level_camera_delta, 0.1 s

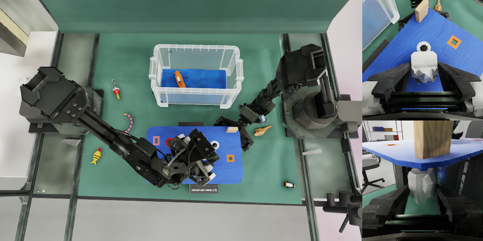R 124 799 140, -66 -8 -74, -75 1 66, 41. L 66 695 118, 57 70 43, 61 -1 -79, 42. Camera 873, -1 95 30, 100 1 0

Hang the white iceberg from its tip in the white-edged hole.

R487494504500503502459 L500500500500500500458
